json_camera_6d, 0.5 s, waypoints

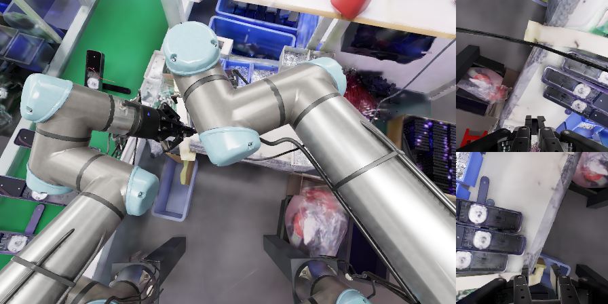R -55 -66 559, -2 24 97, 18 95 -23, 33. L -115 -57 551, 58 8 81, -19 -95 23, 10. Camera 746, 2 -24 -97
{"right": {"position": [-0.055, -0.066, 0.559], "rotation": [0.983, -0.172, 0.063, 0.182, 0.955, -0.235], "gripper": 0.033}, "left": {"position": [-0.115, -0.057, 0.551], "rotation": [-0.795, 0.290, 0.533, -0.190, -0.953, 0.234], "gripper": 0.010}}

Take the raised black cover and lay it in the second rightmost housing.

{"right": {"position": [0.082, -0.044, 0.544], "rotation": [0.913, 0.399, -0.081, -0.407, 0.884, -0.231], "gripper": 0.033}, "left": {"position": [-0.261, -0.001, 0.535], "rotation": [-0.897, 0.146, 0.418, -0.059, -0.975, 0.213], "gripper": 0.000}}
